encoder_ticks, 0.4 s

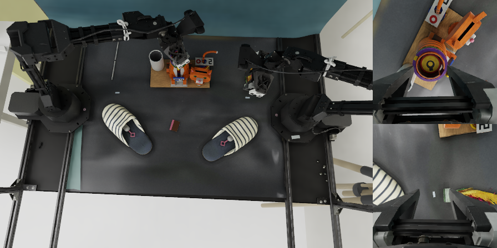R joints -29 -32 50 10 53 -27, 94 -237 142, 3 35 -94, 99 -12 -1, 49. L joints 21 16 -4 4 63 -13, 180 18 155, 14 -21 -97, -85 -53 -1, 55. Camera -269 -23 943, 23 0 -97, 4 -100 1
1721,1689,2618,2166,2646,1741,49,2282,2229,2008,2093,2769,1901,55

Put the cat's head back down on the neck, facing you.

1727,1813,2492,2164,2642,1747,50,2280,2186,1993,2099,2808,1883,56
